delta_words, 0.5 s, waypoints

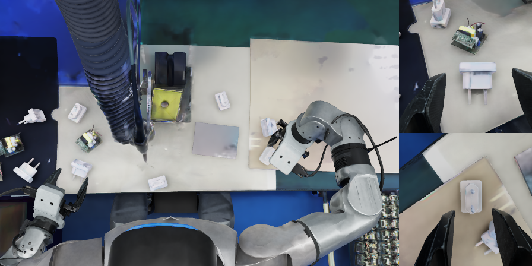R 243 797 45, -20 94 -29, -81 1 59, 34. L -225 811 -18, 30 50 81, 94 0 -35, 58. Camera 857, 8 99 10, 100 -8 0

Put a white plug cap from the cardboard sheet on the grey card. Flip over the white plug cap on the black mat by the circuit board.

R left 7 down 34 near 11 cw 4 close 1 L right 9 down 29 away 21 tipnear 1 ccw 1 open 2
